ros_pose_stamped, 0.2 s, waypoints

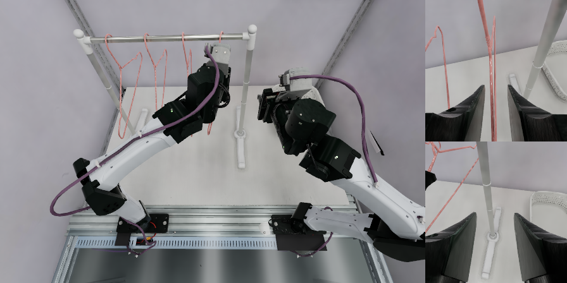R 276 -135 439, 99 14 -1, 14 -99 2, 46. L 354 4 427, 97 -21 -12, -22 -98 -3, 27. Camera -121 11 851, 51 2 -86, 1 -100 -2
right_pose: {position: {x: 0.2762, y: -0.1345, z: 0.4390}, orientation: {x: -0.710, y: -0.057, z: -0.700, w: 0.045}}
right_gripper: {position: 0.0460}
left_pose: {position: {x: 0.3539, y: 0.0035, z: 0.4269}, orientation: {x: 0.743, y: -0.093, z: 0.660, w: 0.061}}
left_gripper: {position: 0.0266}

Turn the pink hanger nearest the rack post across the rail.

right_gripper: {position: 0.0466}
left_pose: {position: {x: 0.3566, y: 0.0064, z: 0.4409}, orientation: {x: 0.734, y: -0.089, z: 0.670, w: 0.072}}
left_gripper: {position: 0.0257}
